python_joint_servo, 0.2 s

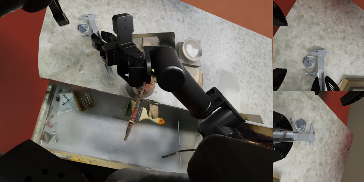R joints -41 -11 61 -102 -81 49 -62, 445 147 37, 60 36 -71, 51 -86 -1, 24. L joints -55 60 -52 -109 16 68 -61, 483 285 73, 17 -29 -94, -87 -49 0, 91. Camera 112 236 722, 23 -34 -91, 13 -92 37
right.servo_j([-0.722, -0.186, 1.058, -1.788, -1.408, 0.858, -1.085])
right.gripper.move(0.024)
left.servo_j([-0.951, 1.050, -0.900, -1.903, 0.280, 1.186, -1.060])
left.gripper.move(0.091)

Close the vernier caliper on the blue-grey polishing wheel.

right.servo_j([-0.764, -0.200, 1.118, -1.766, -1.422, 0.808, -1.069])
right.gripper.move(0.000)
left.gripper.move(0.090)
